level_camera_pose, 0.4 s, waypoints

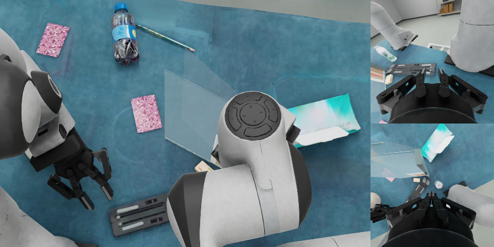R 105 980 269, 7 100 3, 81 -4 -58, 1. L -179 1148 276, 47 61 -64, -88 25 -40, 36. Camera 1219, 0 93 36, 100 0 0
R526745317507600503581496442001 L455787319547561436412525460036

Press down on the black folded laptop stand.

R513759320518597514562499422000
